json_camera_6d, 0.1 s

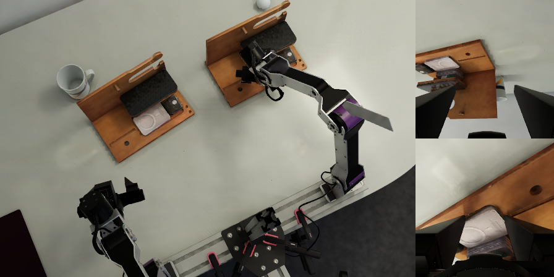R 167 -190 1475, 3 -10 100, -100 -10 2, 60. L -252 122 1246, -19 -48 86, -96 27 -7, 76. Camera 1407, 0 -25 -97
{"right": {"position": [0.167, -0.190, 1.475], "rotation": [-0.095, 0.991, 0.098, -0.995, -0.097, 0.016], "gripper": 0.060}, "left": {"position": [-0.252, 0.122, 1.246], "rotation": [0.195, 0.838, 0.510, -0.962, 0.265, -0.069], "gripper": 0.076}}

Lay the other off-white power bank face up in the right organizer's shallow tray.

{"right": {"position": [0.169, -0.190, 1.474], "rotation": [-0.099, 0.990, 0.103, -0.995, -0.101, 0.018], "gripper": 0.060}, "left": {"position": [-0.252, 0.122, 1.246], "rotation": [0.195, 0.838, 0.510, -0.962, 0.265, -0.069], "gripper": 0.075}}
